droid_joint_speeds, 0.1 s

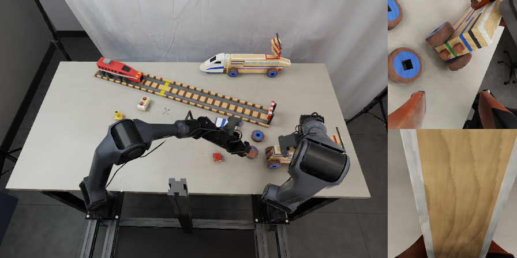R joints -31 87 -37 -20 43 -101, 193 -439 69, 0 -26 -97, 100 1 0, 31. L joints -61 122 -81 -78 32 41, 181 -222 102, -10 -80 -60, -58 -44 69, 52. Camera -192 -49 903, 50 3 -86, 3 -100 -2

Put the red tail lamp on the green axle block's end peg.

[0.00, 0.00, 0.00, 0.00, 0.00, 0.00, 0.82, -0.03, -0.07, -0.15, 0.89, 0.24, -0.26, 0.48]
